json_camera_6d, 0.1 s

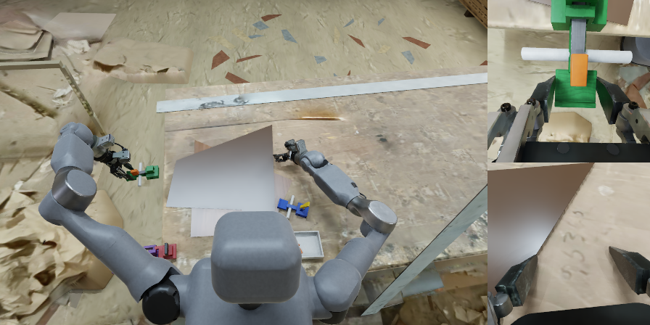R 198 -56 1429, -35 -17 92, 88 -39 26, 86. L -492 53 1180, 34 49 80, 17 81 -56, 46. Camera 1141, 2 -57 -82
{"right": {"position": [0.198, -0.056, 1.429], "rotation": [-0.318, -0.903, -0.290, 0.882, -0.394, 0.259], "gripper": 0.086}, "left": {"position": [-0.492, 0.053, 1.180], "rotation": [0.924, -0.331, -0.191, 0.173, 0.809, -0.562], "gripper": 0.046}}

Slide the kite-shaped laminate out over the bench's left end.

{"right": {"position": [0.181, -0.057, 1.429], "rotation": [-0.315, -0.904, -0.290, 0.879, -0.393, 0.271], "gripper": 0.086}, "left": {"position": [-0.492, 0.053, 1.180], "rotation": [0.925, -0.330, -0.191, 0.173, 0.809, -0.562], "gripper": 0.000}}
